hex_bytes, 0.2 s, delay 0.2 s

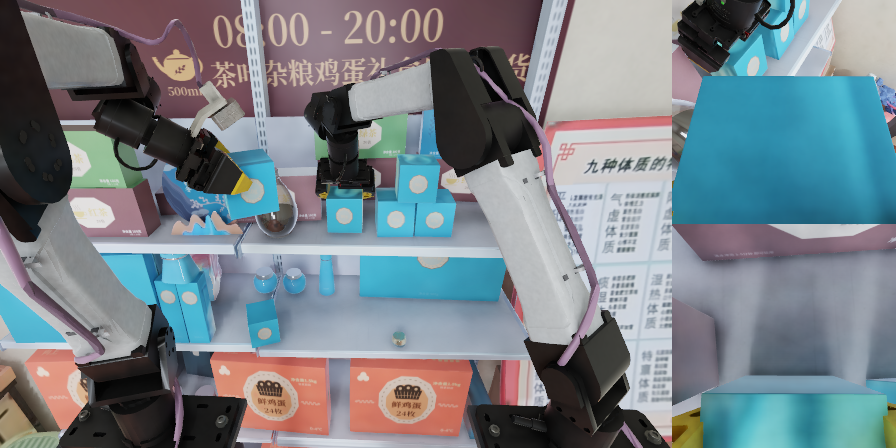R 15 297 706, 4 85 53, 100 -1 -6, 69. L -157 180 511, 74 59 33, 41 0 -91, 70. Camera 670, -1 47 88, 100 2 0

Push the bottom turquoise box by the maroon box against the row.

7FD8007FC800800800B1A800800800800800800AE3
